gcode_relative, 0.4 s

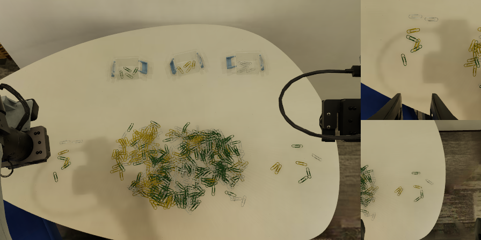R 272 -280 293, 43 -1 -90, -1 -100 0, 98. L 258 331 169, 21 0 -98, 20 -98 5, 28. Camera 3 -5 853, 44 4 -90, 2 -100 -4

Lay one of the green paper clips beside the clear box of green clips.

T2 G91 G1 X-3.3 Y11.7 Z-44.5 A-0.7 B4.8 C3.4 S28.1
